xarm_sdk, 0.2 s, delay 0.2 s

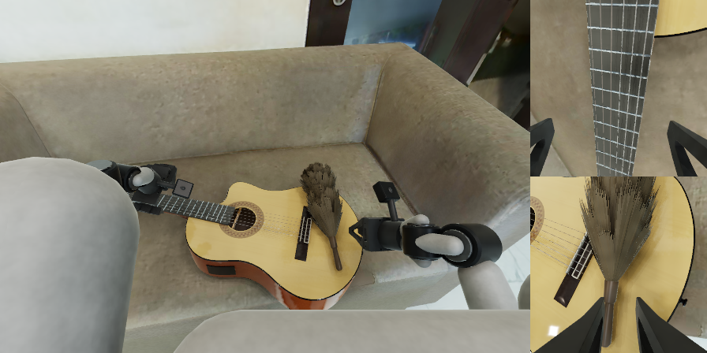R 409 -161 197, 57 38 -73, 22 -93 -31, 24. L 545 337 163, 34 -8 -94, -91 21 -35, 89. Base. Camera 65 60 729, 70 0 -71, 0 -100 0
right.set_servo_cartesian([409.1, -161.4, 197.0, -157.2, -37.9, -1.0])
right.set_gripper_position(229)
left.set_servo_cartesian([544.8, 336.8, 162.8, -159.6, 0.0, -103.2])
left.set_gripper_position(838)
base.move(0.0, 0.0, 0.0)

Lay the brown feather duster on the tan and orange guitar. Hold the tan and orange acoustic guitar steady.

finish()
